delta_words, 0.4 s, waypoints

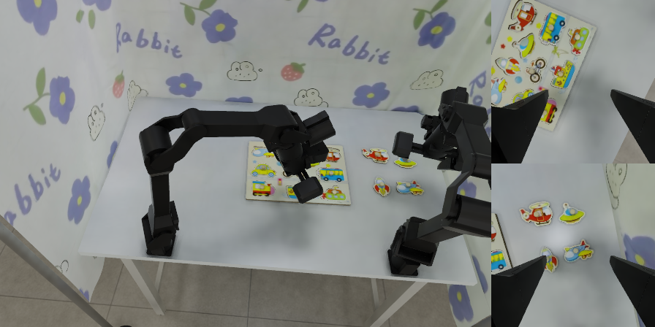R 477 761 608, 9 96 27, 95 0 -32, 85. L 139 760 545, 28 96 10, 33 0 -94, 85. Camera 881, 0 78 62, 100 0 0

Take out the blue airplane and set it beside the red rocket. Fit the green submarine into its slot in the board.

done
